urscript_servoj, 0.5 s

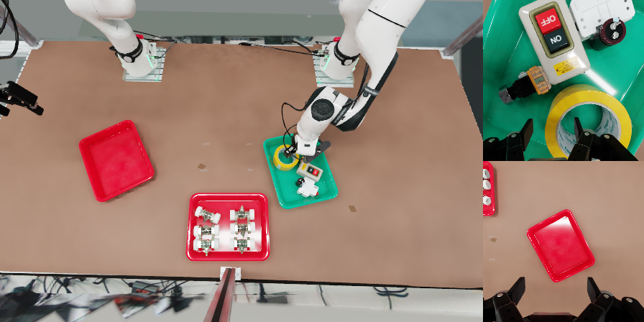R joints -3 -5 -1 -101 1 98 -5, 544 -551 444, 4 2 -100, 2 -100 -2, 89. L joints -13 25 -14 -127 10 151 -74, 483 261 40, 0 -1 -100, 63 -77 1, 62. Camera 835 28 936, -32 0 -95, -1 100 0
servoj([-0.0458, -0.0789, -0.0147, -1.7577, 0.0163, 1.7083, -0.0816]) # right
rq_move(0) # right
servoj([-0.2326, 0.4388, -0.2457, -2.2131, 0.1688, 2.6288, -1.2945]) # left
rq_move(76) # left

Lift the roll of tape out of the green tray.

servoj([-0.2329, 0.4407, -0.2456, -2.2094, 0.1681, 2.6212, -1.2941]) # left
